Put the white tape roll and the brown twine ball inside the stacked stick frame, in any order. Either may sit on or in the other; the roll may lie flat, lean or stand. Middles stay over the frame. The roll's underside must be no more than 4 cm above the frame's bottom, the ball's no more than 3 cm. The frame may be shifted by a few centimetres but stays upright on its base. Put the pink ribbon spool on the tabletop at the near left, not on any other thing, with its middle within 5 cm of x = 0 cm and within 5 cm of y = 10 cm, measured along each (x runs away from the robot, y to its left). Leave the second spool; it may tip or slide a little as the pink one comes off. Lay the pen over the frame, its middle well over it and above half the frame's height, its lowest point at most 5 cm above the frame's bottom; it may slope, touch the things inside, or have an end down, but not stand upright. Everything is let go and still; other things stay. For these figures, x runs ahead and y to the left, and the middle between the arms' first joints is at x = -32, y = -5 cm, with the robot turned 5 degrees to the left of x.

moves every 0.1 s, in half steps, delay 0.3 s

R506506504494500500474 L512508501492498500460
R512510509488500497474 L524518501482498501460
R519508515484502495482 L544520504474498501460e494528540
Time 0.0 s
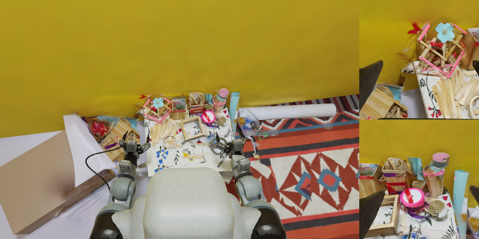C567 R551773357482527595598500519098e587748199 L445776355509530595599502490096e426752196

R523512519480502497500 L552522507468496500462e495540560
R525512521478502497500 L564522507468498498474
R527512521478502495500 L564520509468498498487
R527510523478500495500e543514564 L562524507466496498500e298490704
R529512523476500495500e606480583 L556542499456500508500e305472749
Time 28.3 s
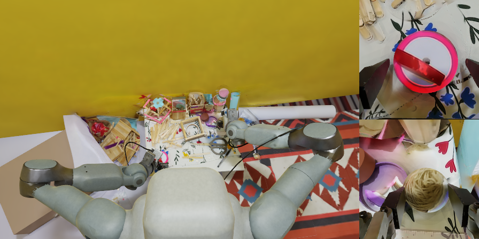C567 R555814385495585552599499511050e617690309 L470817332528585546586500448088e372705281

R481462485e515496483 L456442498e468460418
R491476490e513504485 L456456498
R492488494 L464464500
R496496496 L470468503
L474472501
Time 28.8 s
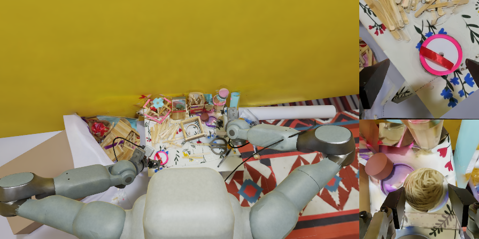C567 R552802380494585553599500511050e621686305 L459802331528585546586500449088e365696267

L478478501
L482482501
L488488501
L490490502
L490488502
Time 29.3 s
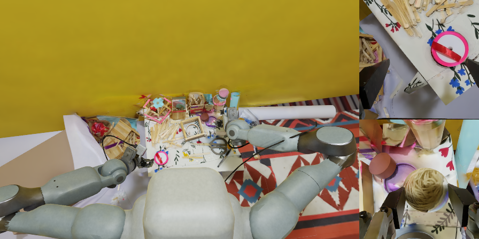C567 R551802380494585553599500511050e622686304 L453795331528584546586500449088e362690256

L488488501
L488488501
L488490501
L492492504
L496496502
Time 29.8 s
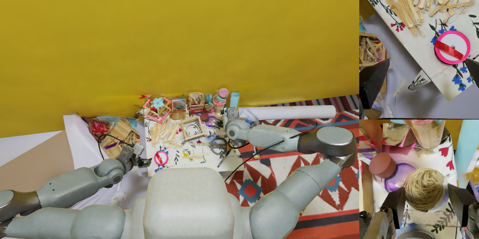C567 R551801380494585553599500511050e622686304 L451793331528584546586500449088e362688253

hold
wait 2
R478500497500498500490
R454500494498496500490
R430500491496492500490
R426498492496490500490
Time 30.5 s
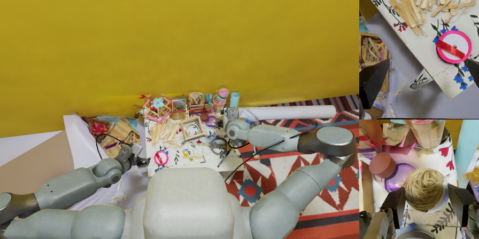C567 R549802380494585552599499512050e620687306 L450792331528584546586500449088e362688251

R430500491498490500490e473520527
R434500493498492500490e473524525
R430502489496492500490
R426500492496492500490
R428502492496492500490
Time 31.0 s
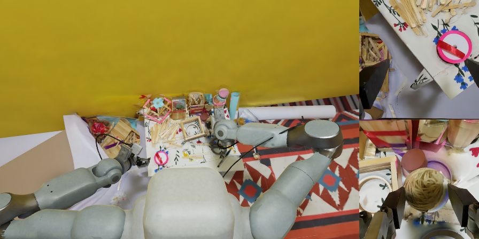C567 R533802377491587549598499519050e613689313 L450792331527584546586500449088e362688251

R430504493498490500490
R438504493498492500490e465524522
R456528496e471536515
R470550499498498500490
R488560499
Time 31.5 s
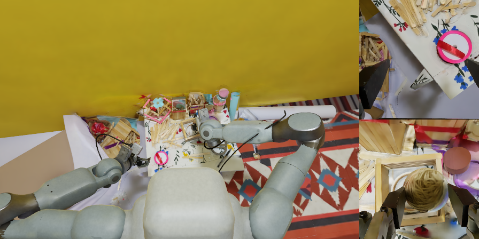C567 R515802374487588546596500527050e603694321 L450792331527584546586500449088e362688251

R500560502
R506548500
R504536498e496526496
R500518502500500500514e500518496
R500508502500500500513
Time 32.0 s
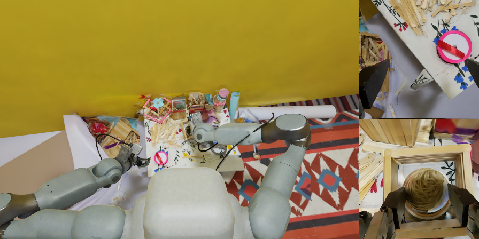C567 R511815374487588545596500528050e598702323 L450792331527584546586500449088e362688251

R500498504502500500510
hold
hold
hold
hold
